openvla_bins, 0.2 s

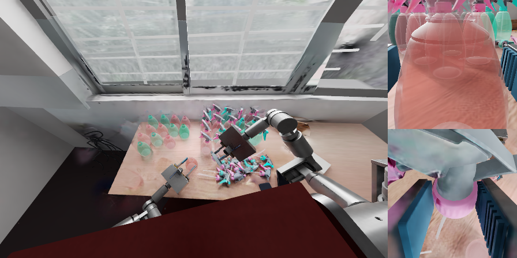R 115 140 545, -62 63 46, -62 -76 21, 30. L -23 213 675, 69 -57 44, 72 54 -43, 67. Base. Head -11 51. Camera 754, 0 -62 -78

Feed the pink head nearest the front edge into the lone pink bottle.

93 107 128 107 140 180 79 128 128 128 128 128 128 207 128 128 128 128 128
